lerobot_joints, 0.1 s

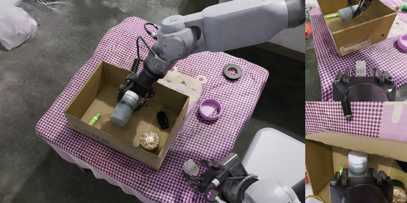R joints -19 87 -25 49 148 13 46, 603 101 51, 32 39 -86, -90 -14 -40, 50. L joints 83 -55 -2 -106 -31 27 -15, 345 159 30, 61 -22 -76, -34 -94 0, 52. Camera 284 457 869, 27 -43 -86, -85 -53 0
{"right_j1.pos": -19.2, "right_j2.pos": 86.9, "right_j3.pos": -24.6, "right_j4.pos": 49.1, "right_j5.pos": 147.8, "right_j6.pos": 13.0, "right_j7.pos": 45.6, "right_grip.pos": 57, "left_j1.pos": 82.6, "left_j2.pos": -55.1, "left_j3.pos": -1.6, "left_j4.pos": -105.8, "left_j5.pos": -30.5, "left_j6.pos": 26.9, "left_j7.pos": -14.9, "left_grip.pos": 59}

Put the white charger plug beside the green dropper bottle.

{"right_j1.pos": -19.1, "right_j2.pos": 86.4, "right_j3.pos": -24.4, "right_j4.pos": 50.8, "right_j5.pos": 148.0, "right_j6.pos": 13.7, "right_j7.pos": 46.5, "right_grip.pos": 40, "left_j1.pos": 82.6, "left_j2.pos": -55.0, "left_j3.pos": -1.6, "left_j4.pos": -105.8, "left_j5.pos": -30.6, "left_j6.pos": 26.9, "left_j7.pos": -14.9, "left_grip.pos": 59}
